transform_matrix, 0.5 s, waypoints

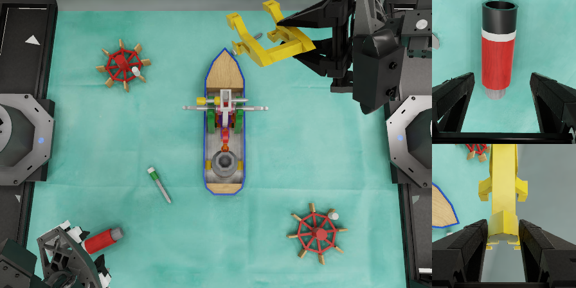R 100 -100 292, 27 83 -49, 62 25 75, 24. L -226 254 66, 22 12 -97, 83 49 25, 50. Camera -133 2 687, 19 1 -98, 1 -100 -1
right matrix: -0.742 0.615 0.265 0.100 0.500 0.246 0.830 -0.100 0.446 0.749 -0.490 0.292; gripper: 0.024
left matrix: -0.504 0.835 0.220 -0.226 0.864 0.491 0.115 0.254 -0.012 0.248 -0.969 0.066; gripper: 0.050

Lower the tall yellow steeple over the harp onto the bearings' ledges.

right matrix: -0.428 0.889 0.162 0.080 0.584 0.135 0.801 -0.075 0.690 0.437 -0.577 0.297; gripper: 0.010
left matrix: -0.441 0.860 0.255 -0.236 0.897 0.423 0.124 0.255 -0.002 0.284 -0.959 0.070
